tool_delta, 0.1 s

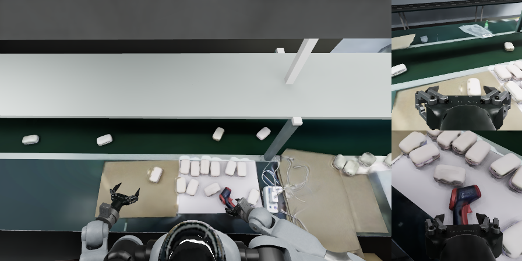R 172 1255 209, -28 88 38, 80 0 60, 74. L -356 1110 280, 20 55 81, 96 3 -26, 102. Camera 1306, -1 88 47, 100 2 0

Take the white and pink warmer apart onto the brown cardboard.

R496501509500500501492
